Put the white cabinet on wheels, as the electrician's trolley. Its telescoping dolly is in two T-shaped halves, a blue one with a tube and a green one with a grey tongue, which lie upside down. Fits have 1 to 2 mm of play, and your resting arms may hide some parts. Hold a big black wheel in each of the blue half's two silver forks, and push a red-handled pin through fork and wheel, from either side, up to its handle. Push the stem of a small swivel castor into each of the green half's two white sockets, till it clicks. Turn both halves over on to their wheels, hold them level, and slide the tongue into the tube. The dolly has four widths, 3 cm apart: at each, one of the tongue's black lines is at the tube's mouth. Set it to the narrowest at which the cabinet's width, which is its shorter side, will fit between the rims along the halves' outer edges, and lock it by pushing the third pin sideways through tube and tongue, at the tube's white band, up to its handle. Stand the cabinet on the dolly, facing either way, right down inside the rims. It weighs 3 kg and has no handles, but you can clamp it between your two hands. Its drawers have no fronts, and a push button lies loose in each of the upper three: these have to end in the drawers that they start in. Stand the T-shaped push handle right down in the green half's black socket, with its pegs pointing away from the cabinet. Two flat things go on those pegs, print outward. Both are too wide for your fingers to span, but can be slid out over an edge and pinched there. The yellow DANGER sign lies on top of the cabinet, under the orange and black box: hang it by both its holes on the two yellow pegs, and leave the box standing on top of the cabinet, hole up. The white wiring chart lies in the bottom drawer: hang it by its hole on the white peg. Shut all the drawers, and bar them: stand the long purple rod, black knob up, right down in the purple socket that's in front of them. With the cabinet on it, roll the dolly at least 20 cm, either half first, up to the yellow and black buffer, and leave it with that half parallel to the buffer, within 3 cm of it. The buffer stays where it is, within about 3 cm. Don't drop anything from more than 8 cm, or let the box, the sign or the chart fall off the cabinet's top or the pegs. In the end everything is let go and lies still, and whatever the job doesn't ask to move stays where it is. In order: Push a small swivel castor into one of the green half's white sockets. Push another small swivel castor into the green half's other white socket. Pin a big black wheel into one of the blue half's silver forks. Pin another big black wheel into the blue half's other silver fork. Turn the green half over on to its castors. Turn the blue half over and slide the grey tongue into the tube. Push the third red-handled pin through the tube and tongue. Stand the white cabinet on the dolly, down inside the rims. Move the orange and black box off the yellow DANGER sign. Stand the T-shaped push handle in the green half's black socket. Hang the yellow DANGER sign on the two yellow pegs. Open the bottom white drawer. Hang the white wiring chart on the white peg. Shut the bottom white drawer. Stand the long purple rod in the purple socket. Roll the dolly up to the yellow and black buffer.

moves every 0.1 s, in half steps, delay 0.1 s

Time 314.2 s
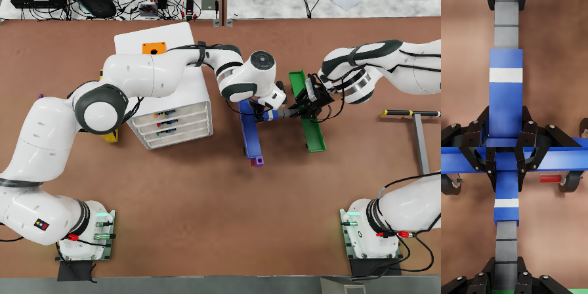C569 R574744381438578493488500599030e630600312 L539744376509600500513499401039e424646334

R506496498500506500490 L486496496
R506496498 L486496496
R506496498 L486496494
R506496498502502500490 L486496494
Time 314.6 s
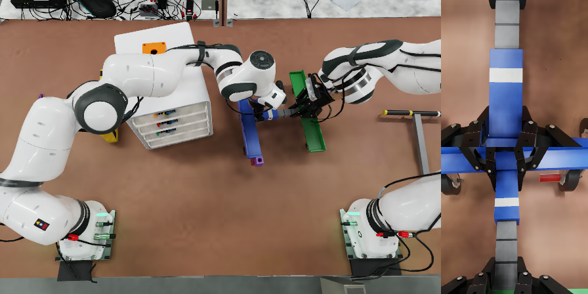C569 R574744381438578493488500599030e630600312 L539743376509600500513499401039e424646335

R506496498502498500490 L486496494
R506496498 L488496494
R504496498 L490496494
R504496498 L494496494
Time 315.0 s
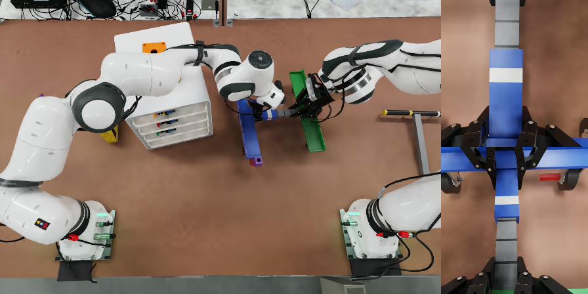C569 R574744381438578493488500599030e630600312 L538743376509600500513499401039e423646335

R504496498 L498498496
R504496498
R504496500
R504496502
